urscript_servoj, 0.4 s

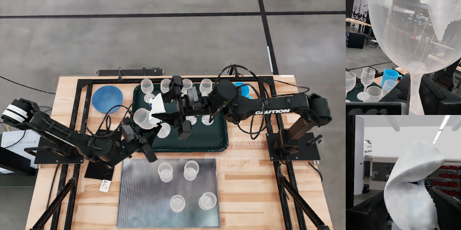R joints -2 94 79 31 -12 1, -10 61 465, -16 95 26, 99 15 4, 39. L joints -21 81 42 44 -57 -13, -4 62 313, 57 -82 4, -79 -54 29, 8. Camera -302 4 1047, 42 1 -91, -1 -100 -1
servoj([-0.0352, 1.6411, 1.3821, 0.5361, -0.2108, 0.0186]) # right
rq_move(129) # right
servoj([-0.3728, 1.4060, 0.7346, 0.7718, -0.9877, -0.2208]) # left
rq_move(230) # left

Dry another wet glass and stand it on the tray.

servoj([-0.0308, 1.6743, 1.5033, 0.4518, -0.2054, 0.0207]) # right
rq_move(143) # right
servoj([-0.3712, 1.4484, 0.6905, 0.9637, -0.9834, -0.1814]) # left
rq_move(255) # left
